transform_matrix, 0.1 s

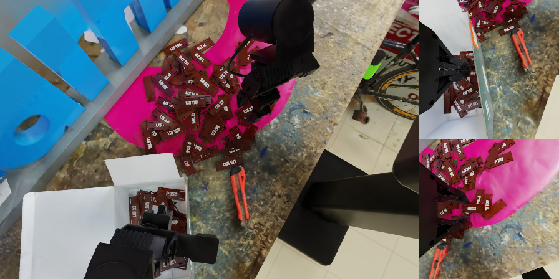R 338 53 27, 7 10 -99, -86 52 0, 39. L 363 413 41, 5 -12 -99, -39 91 -13, 2. Camera 305 315 753, 10 -18 -98, -85 -53 1
right matrix: -0.512 -0.856 0.067 0.338 -0.850 0.516 0.102 0.053 -0.122 -0.004 -0.992 0.027; gripper: 0.039
left matrix: -0.919 -0.390 0.050 0.363 -0.393 0.911 -0.123 0.413 0.002 -0.133 -0.991 0.041; gripper: 0.002

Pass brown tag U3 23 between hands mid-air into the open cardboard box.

right matrix: -0.511 -0.857 0.065 0.339 -0.851 0.515 0.101 0.052 -0.120 -0.004 -0.993 0.025; gripper: 0.038
left matrix: -0.919 -0.391 0.052 0.363 -0.394 0.911 -0.123 0.413 0.001 -0.133 -0.991 0.041; gripper: 0.032
